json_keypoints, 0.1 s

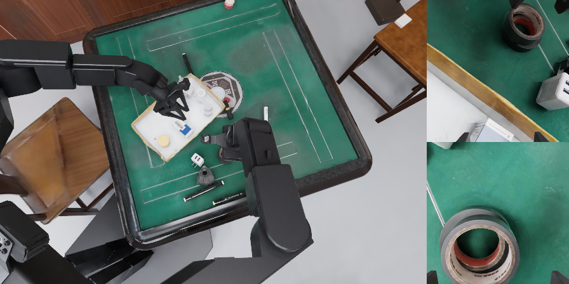R 481 -116 81, -10 20 -97, 82 58 3, 64. L 477 59 133, 5 -73 -68, -84 -40 37, 37. Camera 292 -211 926, 20 16 -97, 60 -80 -1
{"right": {"points": [492.8, -139.8, 198.2, 446.5, -140.0, 79.9, 514.8, -91.7, 82.6]}, "left": {"points": [470.3, 147.1, 214.8, 453.1, 47.7, 143.8, 500.7, 70.5, 123.0]}}

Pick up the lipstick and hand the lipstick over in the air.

{"right": {"points": [503.4, -151.2, 204.8, 461.7, -135.2, 87.4, 529.5, -104.1, 91.3]}, "left": {"points": [470.3, 147.3, 214.8, 453.4, 48.1, 143.7, 500.3, 70.5, 123.2]}}
